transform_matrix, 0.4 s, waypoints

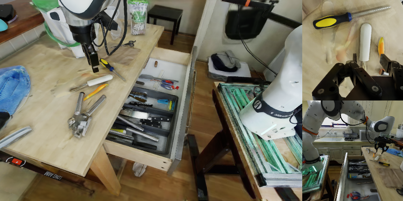R 712 -117 84, -1 1 -100, -54 84 1, 55. Camera 498 367 448, -4 -66 -75, -100 -1 6
matrix: -0.843 -0.538 -0.007 0.712 -0.538 0.843 0.007 -0.117 0.002 0.010 -1.000 0.084; gripper: 0.055

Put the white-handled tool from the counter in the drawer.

matrix: -0.844 -0.537 -0.001 0.696 -0.537 0.844 -0.003 -0.125 0.002 -0.002 -1.000 0.065; gripper: 0.047
